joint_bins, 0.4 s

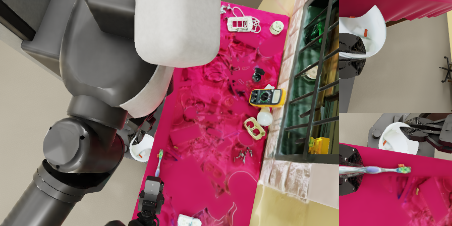R joints 71 -71 -19 -120 6 -2 41, 123 -312 15, -4 44 -90, 100 9 0, 12. L joints 2 19 -78 -96 -23 22 -31, -26 -193 -56, -26 -72 -65, -94 34 0, 5. Camera 148 -200 967, -5 17 -98, 96 26 0

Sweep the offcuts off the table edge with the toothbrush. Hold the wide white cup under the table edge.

155 151 115 121 149 117 125 0 125 128 125 128 132 129 131 0
